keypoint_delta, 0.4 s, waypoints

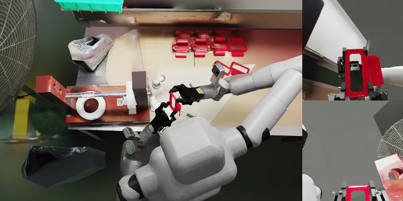R 93 1018 249, -77 -59 -23, -47 29 83, 39. L 76 1094 213, 54 -65 53, 47 -29 -83, 40. Camera 1379, 0 98 22, 100 0 0

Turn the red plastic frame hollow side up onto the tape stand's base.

R500499500507497487493506512 L500501500498502506503499496
